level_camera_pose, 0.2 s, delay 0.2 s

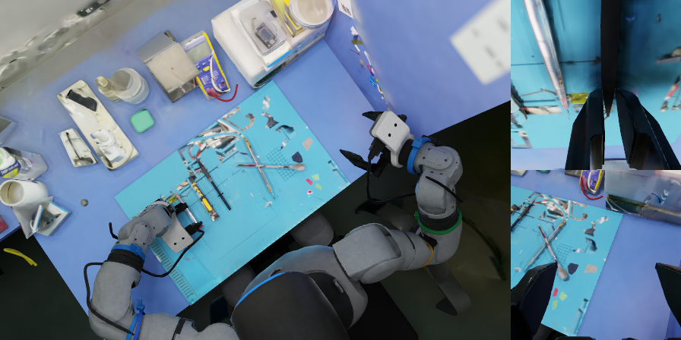R 195 792 129, -69 60 41, 54 5 84, 82. L -205 966 -20, -7 99 10, -83 0 -56, 11. Camera 984, 0 100 8, 100 0 0
R549698282431560541554505584082 L449742245493599510417500444011

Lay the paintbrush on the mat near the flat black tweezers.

L449736245492599511417500444022
